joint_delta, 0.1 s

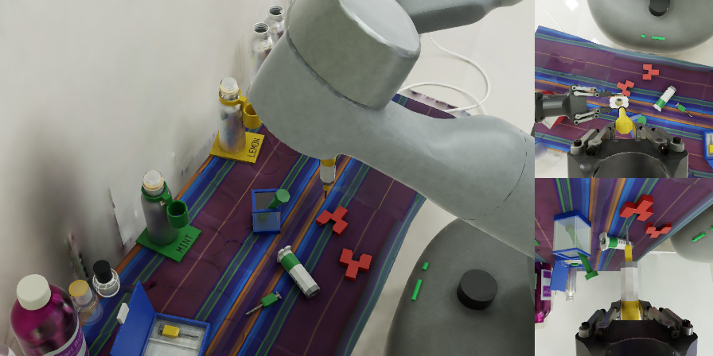R joints -16 41 -31 78 -133 -10 74, 400 -51 164, -24 92 -30, -97 -24 3, 25. L joints -66 -72 87 -96 -30 -11 71, 412 -27 320, 0 -9 -100, -21 97 -8, 24. Camera 141 676 1068, 29 -55 -78, -89 -46 0

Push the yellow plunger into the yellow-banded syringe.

R500500500500500500500475 L499494499495492516499476
